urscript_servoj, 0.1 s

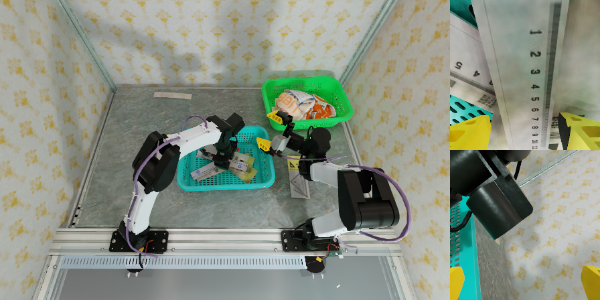R joints 4 87 29 63 -57 -55, 340 -141 216, 48 88 5, 42 -28 86, 93. L joints -39 125 98 -57 8 -112, 306 -14 31, -3 -16 -99, 93 -36 4, 50. Camera -112 3 855, 50 -1 -87, 0 -100 0
servoj([0.0645, 1.5135, 0.5122, 1.0994, -0.9993, -0.9638]) # right
rq_move(1) # right
servoj([-0.6890, 2.1858, 1.7076, -0.9946, 0.1398, -1.9612]) # left
rq_move(118) # left

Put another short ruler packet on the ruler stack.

rq_move(0) # right
servoj([-0.6890, 2.1858, 1.7065, -0.9923, 0.1412, -1.9599]) # left
rq_move(121) # left
